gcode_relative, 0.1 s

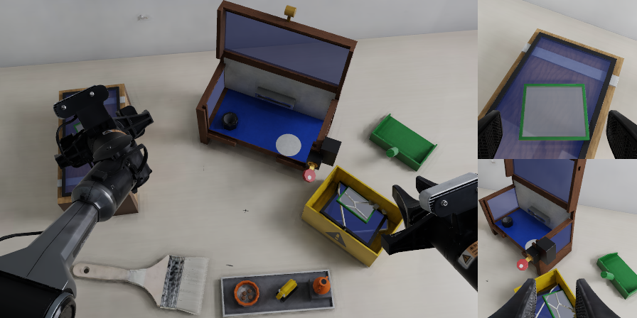R 261 -236 274, 85 22 -48, 24 -97 -1, 30. L 493 216 141, 68 31 -67, 41 -91 0, 81. Camera 4 33 950, 44 -6 -89, -13 -99 0

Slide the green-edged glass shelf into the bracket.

T1 G91 G1 X0.2 Y-0.4 Z-0.1 A0.1 B0.0 C-0.1 S30.9
T2 G91 G1 X3.5 Y2.4 Z-6.9 A-0.2 B0.0 C0.1 S81.1
